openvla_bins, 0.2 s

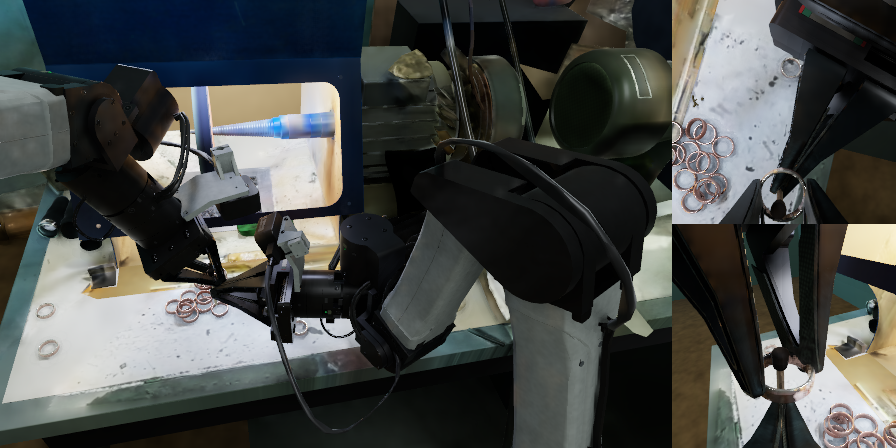R -135 81 566, -100 -2 4, 4 -60 80, 2. L -143 52 543, 39 57 72, 48 54 -69, 22. Camera 564, 7 -73 -68

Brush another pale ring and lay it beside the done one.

131 123 135 127 135 135 0 128 128 128 128 128 128 0
